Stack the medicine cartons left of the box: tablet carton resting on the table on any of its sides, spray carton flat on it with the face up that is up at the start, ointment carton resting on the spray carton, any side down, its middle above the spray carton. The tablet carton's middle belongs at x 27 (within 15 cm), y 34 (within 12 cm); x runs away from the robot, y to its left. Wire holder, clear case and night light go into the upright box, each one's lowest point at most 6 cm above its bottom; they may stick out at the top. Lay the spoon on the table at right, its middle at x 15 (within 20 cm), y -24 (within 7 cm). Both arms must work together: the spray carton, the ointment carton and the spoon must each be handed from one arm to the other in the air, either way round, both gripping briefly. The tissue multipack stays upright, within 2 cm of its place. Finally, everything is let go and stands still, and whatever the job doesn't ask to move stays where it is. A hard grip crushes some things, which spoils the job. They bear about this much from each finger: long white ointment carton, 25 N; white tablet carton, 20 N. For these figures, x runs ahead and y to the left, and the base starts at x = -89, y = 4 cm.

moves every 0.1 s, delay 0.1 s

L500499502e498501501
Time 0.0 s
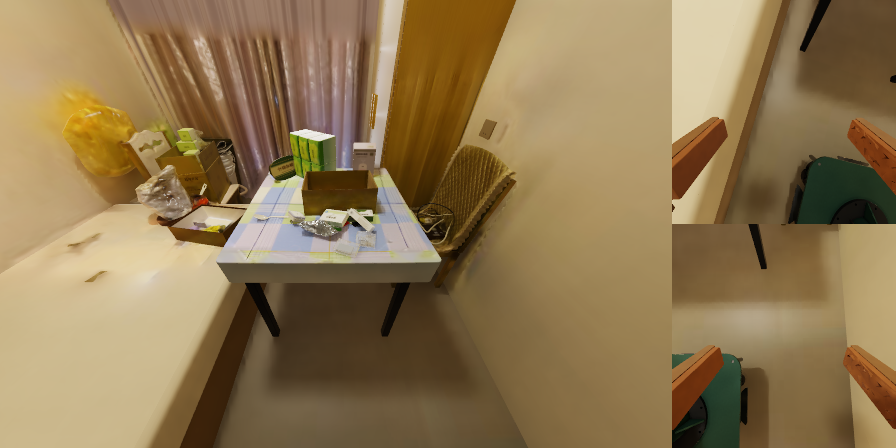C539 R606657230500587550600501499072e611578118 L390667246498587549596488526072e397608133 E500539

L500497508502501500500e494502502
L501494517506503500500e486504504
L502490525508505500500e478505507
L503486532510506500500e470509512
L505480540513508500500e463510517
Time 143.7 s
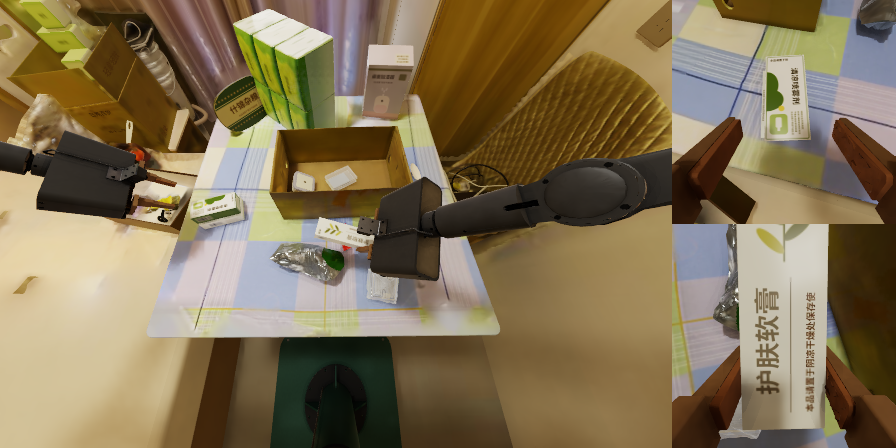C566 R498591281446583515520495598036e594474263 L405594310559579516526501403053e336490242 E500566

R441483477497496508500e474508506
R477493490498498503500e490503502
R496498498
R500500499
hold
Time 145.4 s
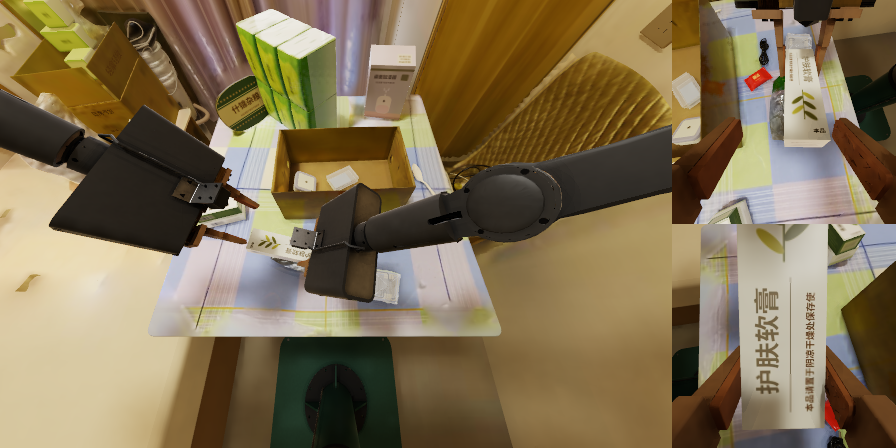C566 R483586274440579510517500599036e584477265 L467569277560580490482501402053e368470247 E500566

L502500497
hold
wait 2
R499495501
R497489502
R497487503500501500500
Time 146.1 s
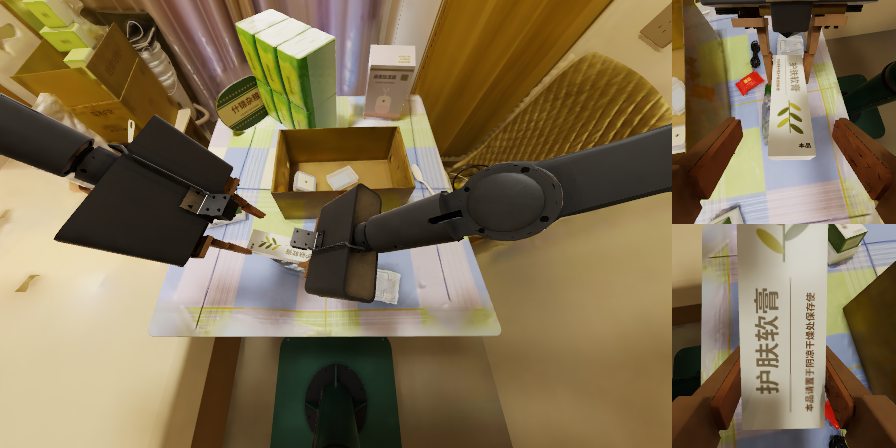C566 R483585274440580510517500599036e584475263 L467570277559580490482501402053e370470248 E500566

R497487502
R496486501
R495485501
R495484501
R496484501
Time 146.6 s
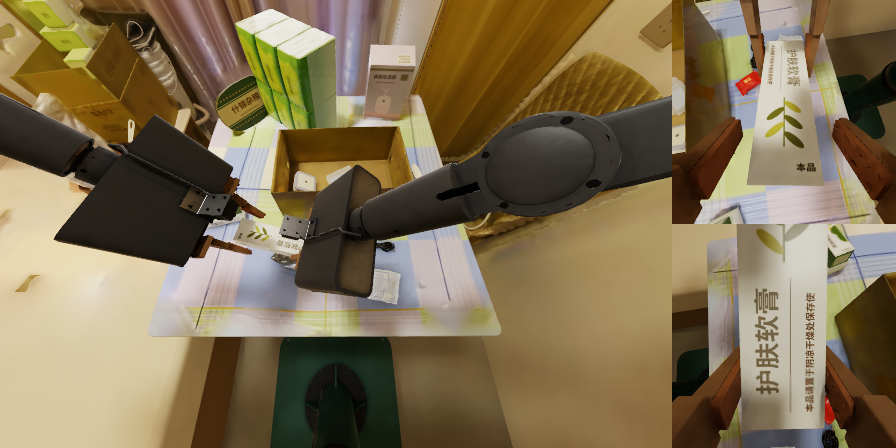C566 R481577275440580510518501598036e583471258 L467570277559580490482501402053e370470248 E500566

R498491501
R499498501
hold
hold
L500500500500500500495
L500501500500500500495
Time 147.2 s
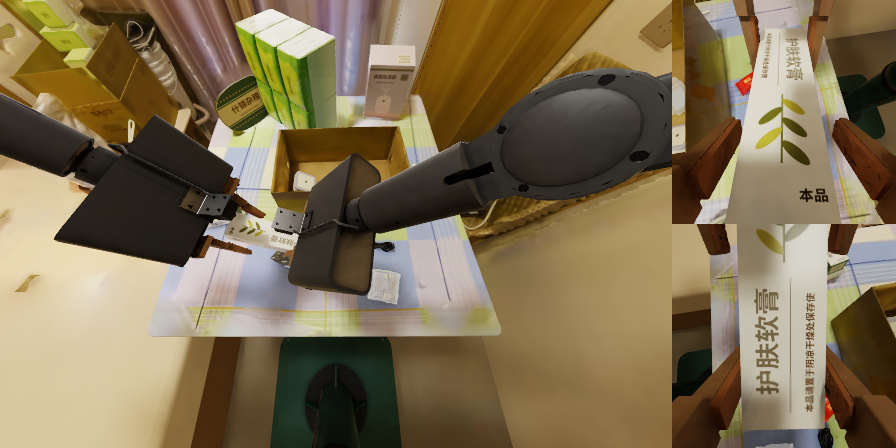C566 R480575275440579511518500598036e583469256 L467570277559580490482501402051e370470248 E500566

L500500500500500500493
L500500500500500500493
L500500500500500500493
L500500500500500500493
L500500500500500500493
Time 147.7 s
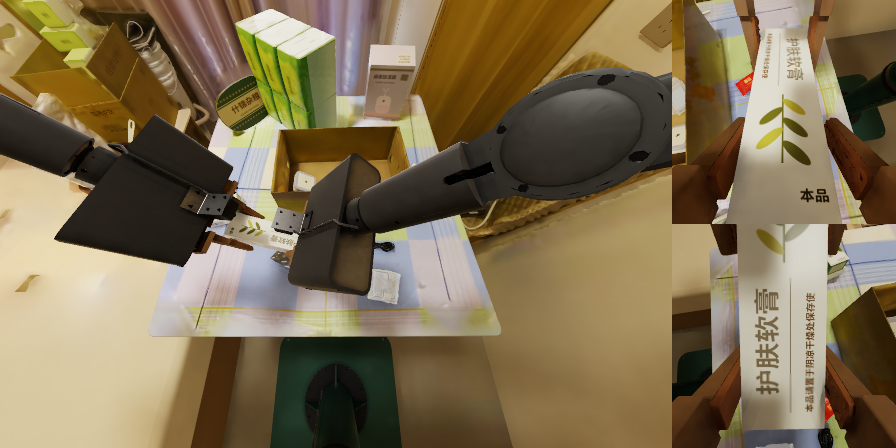C566 R480575275440580511518500598036e583469256 L467570277560580490482501402039e370470248 E500566

L500500500500500500493
L500500500500500500495
hold
hold
L500500500500500500506
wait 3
R500499500500501500536
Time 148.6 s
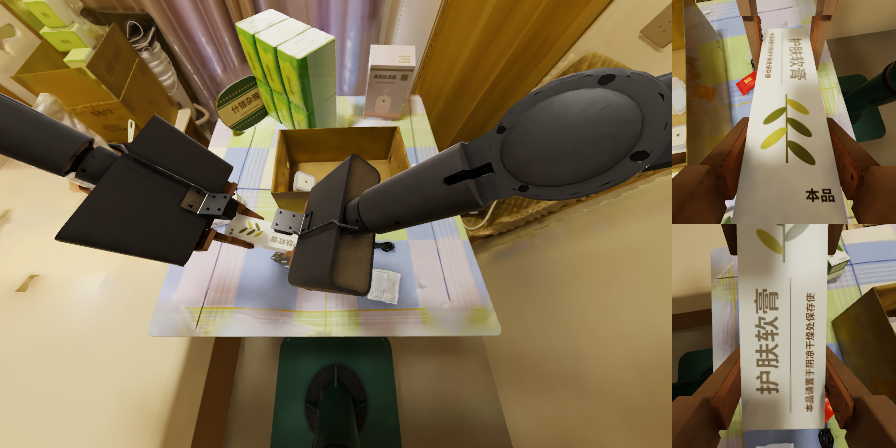C566 R480575275440580510517500598036e583469256 L467570277560580490482501402036e370470248 E500566

R500499500500501500536
R500500500501500500527
R500500499500500500516
R510487498
R519475497
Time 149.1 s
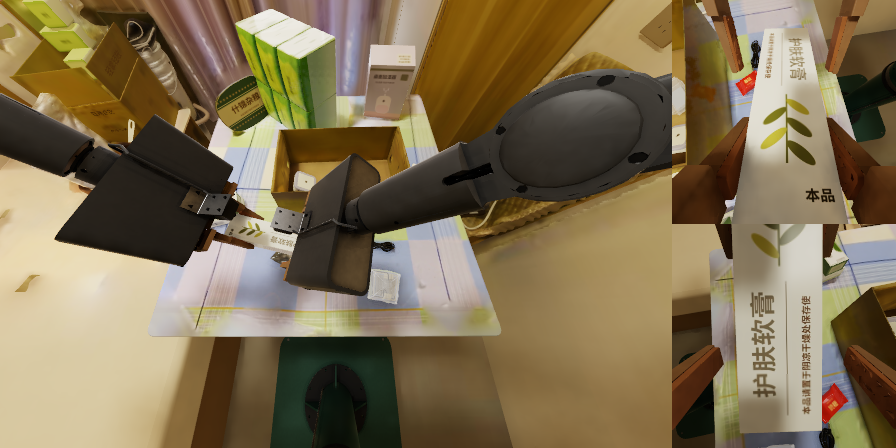C566 R481573274441580510518501598072e585467254 L467570277560580490482501402036e370469248 E500566

R521470498
R521470497
R513482499
R504494501
hold
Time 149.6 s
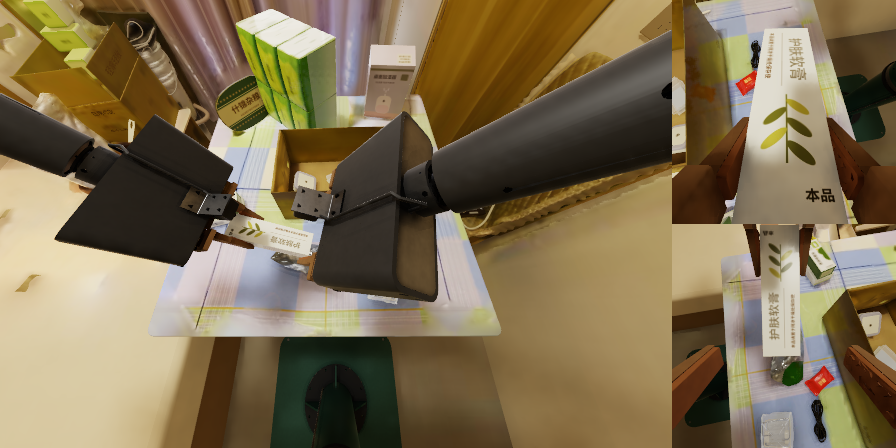C566 R489561274440579511519500598072e594461246 L467570277559580490482501402036e369470248 E500566

hold
hold
L496500507500499498500e494504502
L485499527501496494500e477514506
L469502549502491489500e456529509
L450512563502486486500e441543508
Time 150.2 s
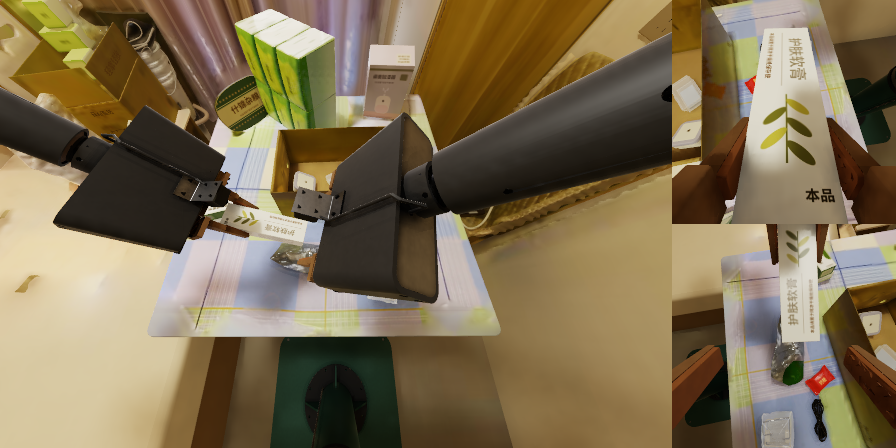C566 R489562273440579511519500598072e594461246 L461569288567575495488504401036e360477249 E500566

L432529564501483485500e433555504
L420547554499482487500e433564497
L418562537497482490500e439568490
L426568519497484492500e450563485
L443561504497487495500e464551484
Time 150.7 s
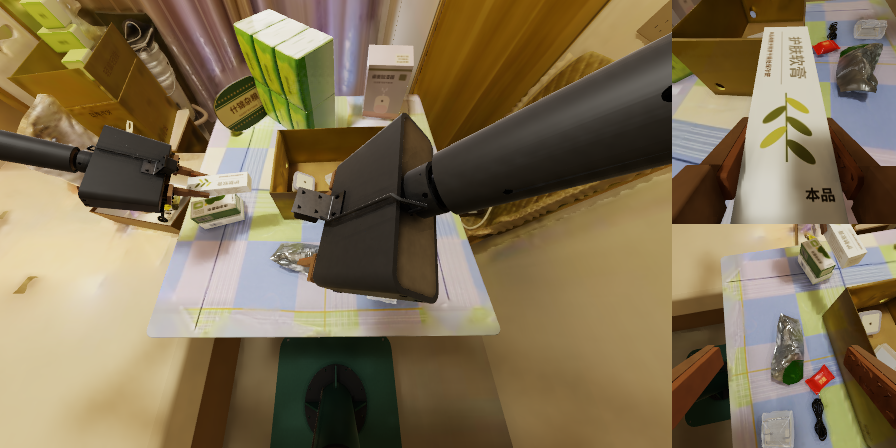C566 R489562273440579511519500598072e594461246 L421595313578559518519504402036e331503248 E500566

L466539498497492497500e479532488
L488515498499497498500e492513495
L498503499
hold
hold
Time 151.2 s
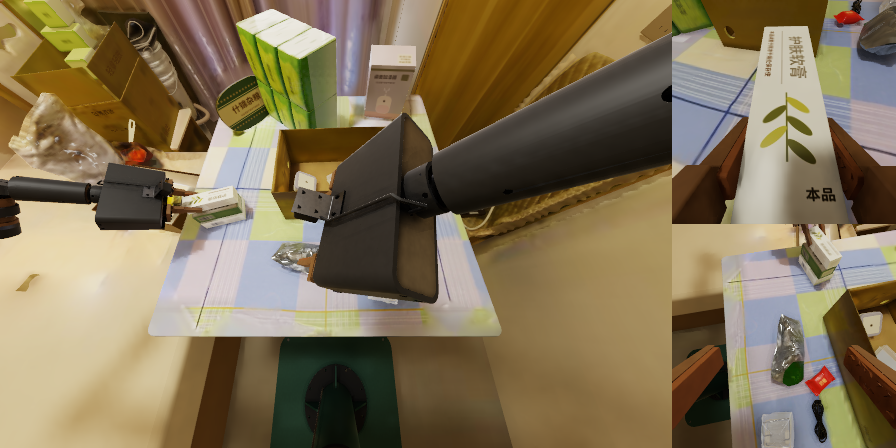C566 R489562273440579511519500598072e594461246 L413605312579557522527501404036e323515245 E500566

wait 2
L500501500
L500502500
L500503500
L500503501
L500503500
L500502500
L500502500
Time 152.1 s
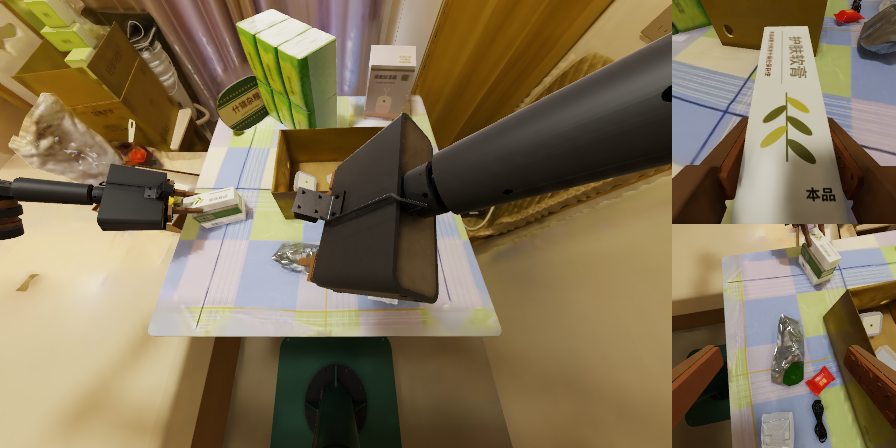C566 R489562273440579511519500598072e594461246 L413606312579557522526501404036e323516245 E500566

L500503500499500501500
L500503500
L500503500
L500503500
L499502500
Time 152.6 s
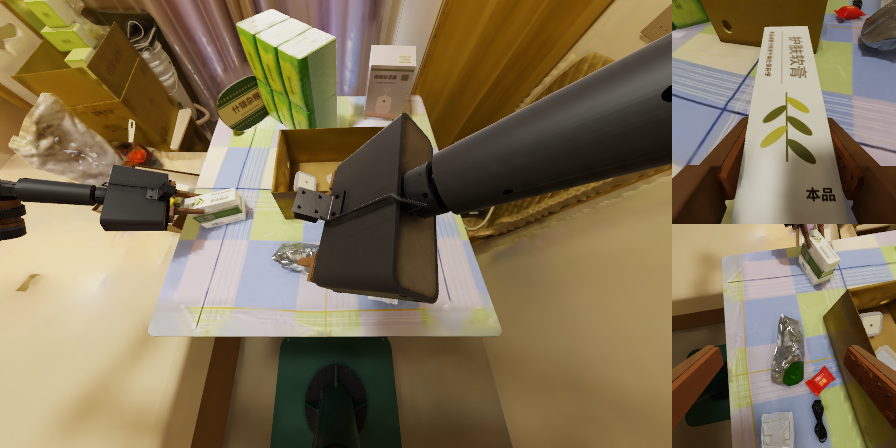C566 R489562273440579511519500598072e594461246 L413607312579558522526501404036e324516246 E500566

L499502500
L500503500
L500503500
L500500500
L500500500
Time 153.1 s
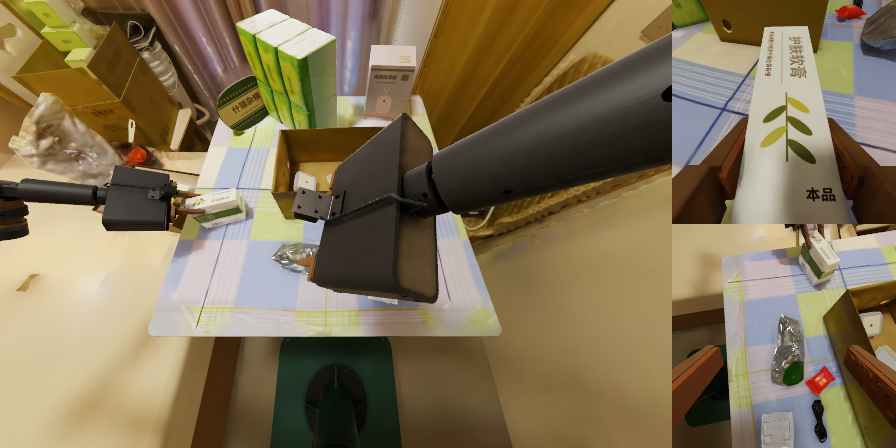C566 R489562273440579511519500598072e594461246 L413608312579558522526501404036e324517246 E500566

hold
hold
L500500500500500500524
L500500500500500500524
L500500500500500500516
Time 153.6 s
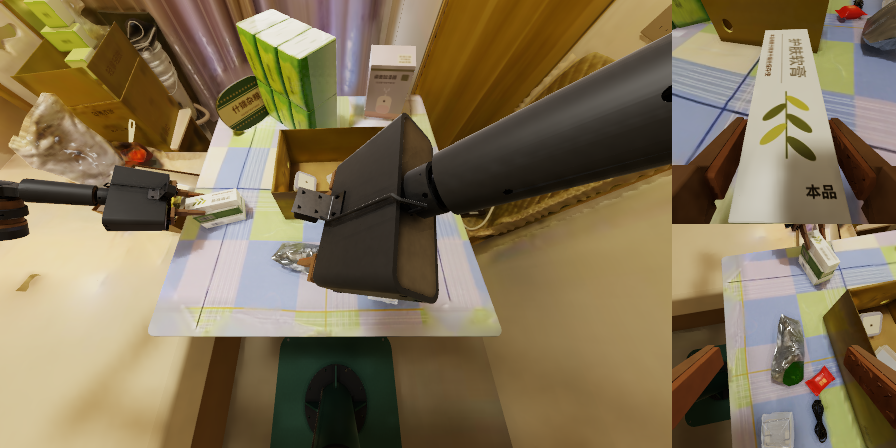C566 R489562273440579511519500598072e594461246 L413608312579558522527500404055e323516245 E500566

L500500500500500500505
L481486495
L463472489
L475462497
L493459503
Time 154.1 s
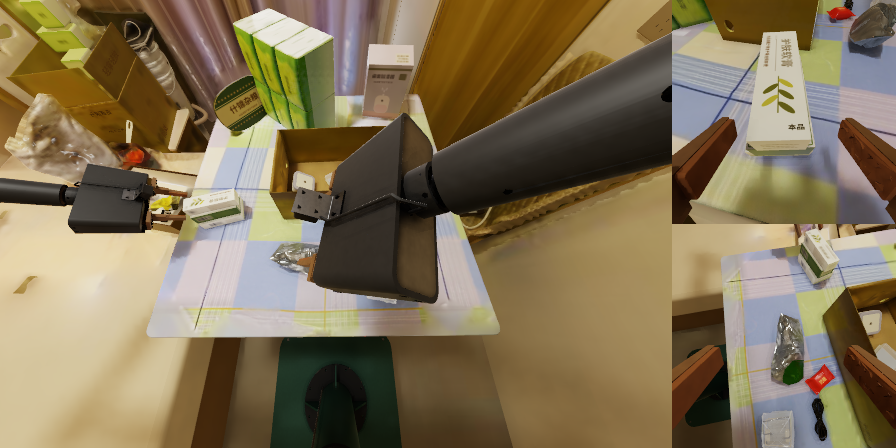C566 R489562273440579511518500598072e594461246 L403600309578558522527500404060e322511239 E500566

L500475502
L500493501
hold
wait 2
R504514497499499496500e491501500
R518549489497498486500e469503501
